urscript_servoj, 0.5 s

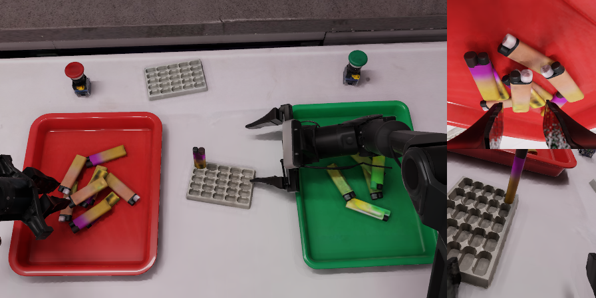R joints 3 129 -66 -97 -62 22, 386 -81 33, 12 88 -46, 97 0 24, 100. L joints 19 96 -45 -47 47 -68, 305 271 77, 28 -46 -84, 86 51 0, 33. Camera -2 0 871, 43 -2 -90, -6 -100 0
servoj([0.0467, 2.2536, -1.1565, -1.6931, -1.0753, 0.3757]) # right
rq_move(1) # right
servoj([0.3318, 1.6806, -0.7875, -0.8203, 0.8221, -1.1858]) # left
rq_move(171) # left

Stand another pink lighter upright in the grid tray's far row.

servoj([0.0480, 2.2552, -1.1589, -1.7128, -1.0586, 0.3900]) # right
rq_move(0) # right
servoj([0.2545, 1.7327, -0.7396, -0.9215, 0.6783, -1.1235]) # left
rq_move(168) # left
